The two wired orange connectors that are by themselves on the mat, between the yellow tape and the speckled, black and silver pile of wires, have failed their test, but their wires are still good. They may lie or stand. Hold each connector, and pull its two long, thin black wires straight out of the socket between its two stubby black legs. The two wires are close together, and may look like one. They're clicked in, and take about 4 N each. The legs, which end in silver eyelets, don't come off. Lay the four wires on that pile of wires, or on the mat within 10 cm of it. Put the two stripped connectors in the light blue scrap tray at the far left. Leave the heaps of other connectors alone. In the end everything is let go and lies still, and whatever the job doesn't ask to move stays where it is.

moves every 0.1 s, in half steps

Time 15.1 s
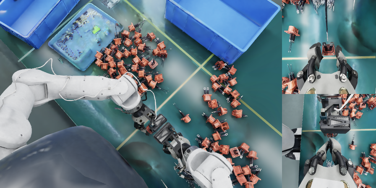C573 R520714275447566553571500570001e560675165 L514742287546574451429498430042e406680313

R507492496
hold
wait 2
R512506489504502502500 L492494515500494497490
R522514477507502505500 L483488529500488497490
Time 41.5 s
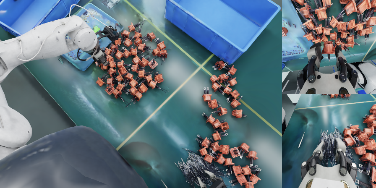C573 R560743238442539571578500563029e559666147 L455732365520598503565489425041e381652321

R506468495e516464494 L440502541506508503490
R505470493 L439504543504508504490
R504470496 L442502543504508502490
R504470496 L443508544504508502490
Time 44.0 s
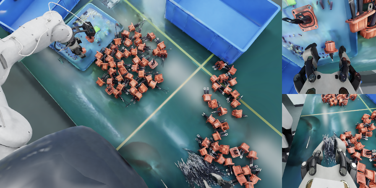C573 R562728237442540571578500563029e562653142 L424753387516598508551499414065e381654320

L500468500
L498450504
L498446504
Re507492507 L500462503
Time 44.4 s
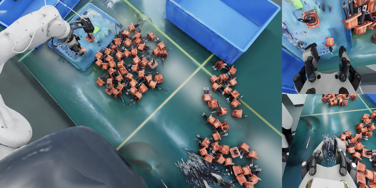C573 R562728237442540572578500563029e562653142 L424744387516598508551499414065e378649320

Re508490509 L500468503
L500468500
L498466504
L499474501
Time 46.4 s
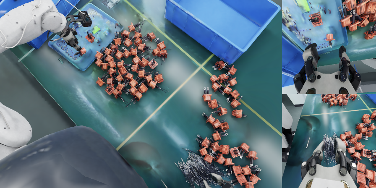C573 R562728237442540571578500563029e564651143 L423733387515599508551499414065e375642320

hold
hold
hold
hold
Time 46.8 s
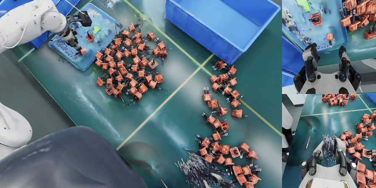C573 R562728237442540571578500563029e564651143 L423733387515599508551499414065e375642320

hold
hold
hold
hold
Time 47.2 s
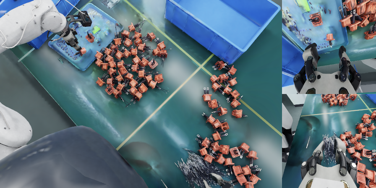C573 R562728237442540571578500563029e564651143 L423733387515599508551499414065e375642320

hold
hold
hold
hold
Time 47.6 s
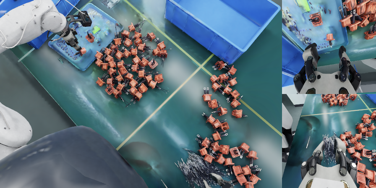C573 R562728237442540571578500563029e564651143 L423733387515599508551499414065e375642320

done
